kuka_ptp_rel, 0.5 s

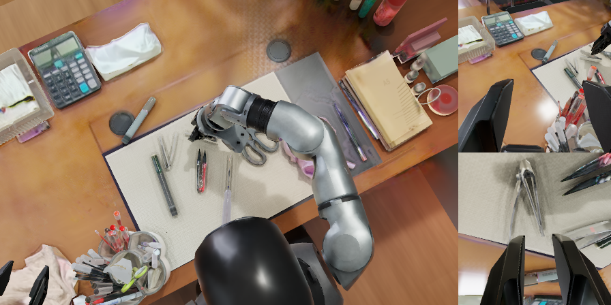R joints -97 -28 83 40 -81 -56 -1, 342 -18 44, 15 31 -94, -60 78 16, 20. L joints 47 71 87 -1 -63 41 -75, 189 328 268, 75 -53 -40, -54 -84 9, 54. Camera 107 15 944, 18 -8 -98, -42 -91 0

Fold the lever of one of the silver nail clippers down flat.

R: PTP_REL {A1 1.51, A2 -0.99, A3 -2.63, A4 2.86, A5 5.36, A6 -1.91, A7 2.47}
R: GRIP(20.8)
L: PTP_REL {A1 -7.00, A2 3.51, A3 -8.57, A4 2.80, A5 -6.04, A6 -4.04, A7 2.40}
L: GRIP(38.7)
